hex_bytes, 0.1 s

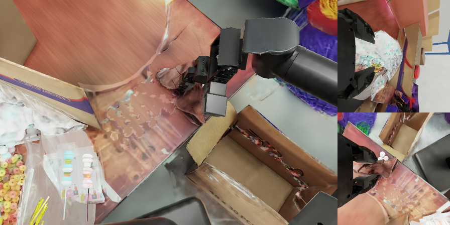R 145 802 333, -12 99 4, -99 -13 11, 36. L -498 594 -55, 4 58 81, 100 0 -5, 82. Camera 863, 8 95 31, 100 -9 0

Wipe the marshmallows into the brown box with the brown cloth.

7E37797F280B7E894E985800800800800800800000
